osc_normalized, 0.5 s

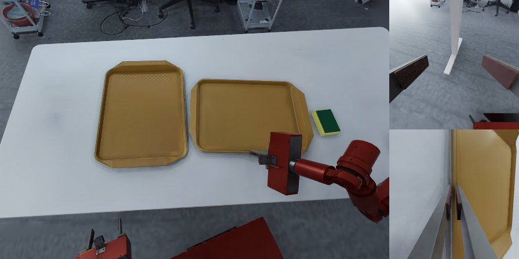R 507 -171 35, 56 14 -81, 80 -33 50, 6. L 489 395 -164, 75 -1 -66, 1 -100 2, 94. Base. Camera 373 130 711, 38 -19 -90, -37 -93 4

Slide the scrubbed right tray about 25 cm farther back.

[0.579, -0.266, 0.001, -0.008, 0.009, 0.011, 1.00, 0.000, 0.000, 0.000, 0.000, 0.000, 0.000, -1.00, 0.000, 0.000, 0.000]
